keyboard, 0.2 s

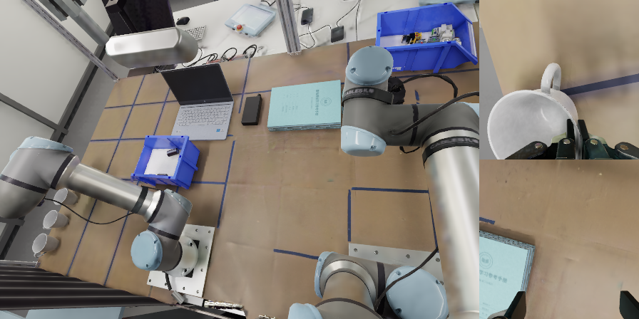R 105 691 422, -2 98 22, 8 22 -97, 88. L -1234 856 490, -21 97 10, 89 23 -40, 7. Camera 927, -30 84 44, 94 34 0

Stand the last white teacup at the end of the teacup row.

L> d1 f2 x7
